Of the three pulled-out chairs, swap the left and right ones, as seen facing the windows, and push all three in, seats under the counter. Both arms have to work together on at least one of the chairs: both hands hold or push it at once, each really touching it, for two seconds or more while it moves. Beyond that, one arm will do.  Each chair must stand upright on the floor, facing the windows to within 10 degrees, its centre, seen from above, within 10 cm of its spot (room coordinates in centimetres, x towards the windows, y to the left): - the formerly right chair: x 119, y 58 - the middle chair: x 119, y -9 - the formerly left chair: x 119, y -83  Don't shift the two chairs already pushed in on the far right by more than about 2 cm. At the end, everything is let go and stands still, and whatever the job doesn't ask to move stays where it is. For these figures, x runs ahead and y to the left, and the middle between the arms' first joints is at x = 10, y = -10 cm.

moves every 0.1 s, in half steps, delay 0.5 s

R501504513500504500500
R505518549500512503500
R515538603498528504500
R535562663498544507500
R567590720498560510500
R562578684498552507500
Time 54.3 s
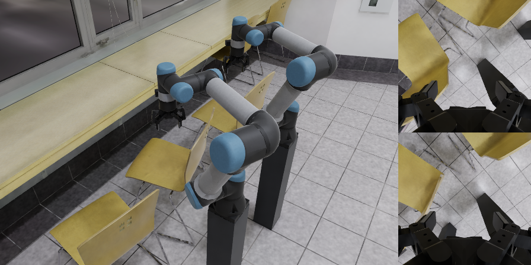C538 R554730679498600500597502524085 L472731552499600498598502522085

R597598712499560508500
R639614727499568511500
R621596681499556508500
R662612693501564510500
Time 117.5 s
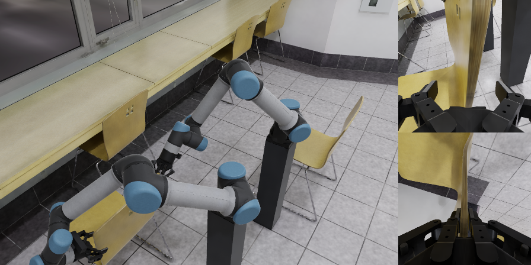C538 R453804540457573448589523460010 L400822470555547569568523430085

R493492501 L500502497
R493492501 L502504499
R493492501 L503506497
R493492501 L503506500
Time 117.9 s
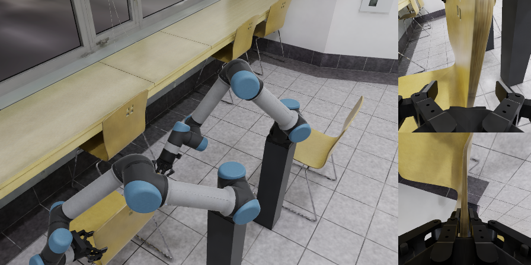C538 R453804540457573448589523460010 L399821470555548569568523430085

R493492501 L503506500
R493492501 L503504500
R493492501
R493492501 L500502500502500499460
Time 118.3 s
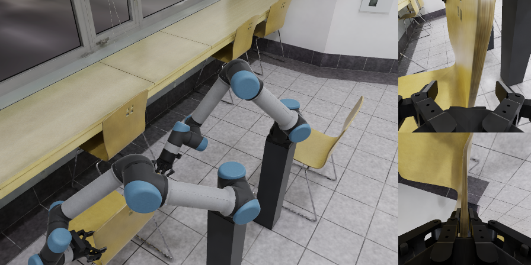C538 R453804540457573448589523460010 L399820470555548569568523430085

R493492501 L500500500502500499460
R493492501 L500500500502500499460
R493492501
R493492501 L498498501500500500460
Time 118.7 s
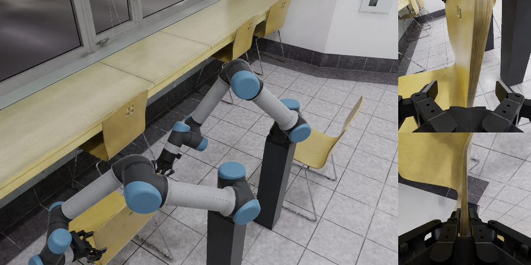C538 R453804540457573448589523460010 L399821470555547569568523430085

R493492501 L498498501500500500460
R493492501 L498498501498500501460
R493492501 L498498501498500501460
R493492501 L500498500498500501469
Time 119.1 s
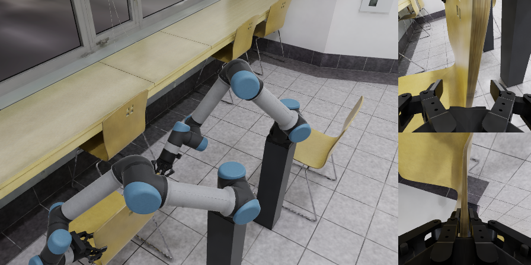C538 R453804540457573448589523460010 L399821470555547569568523430063

R493492501 L500498500500500500484
R493492501 L500496500500500500490
R493492501 L500496500500500500490
R493492501 L500496500500500500490
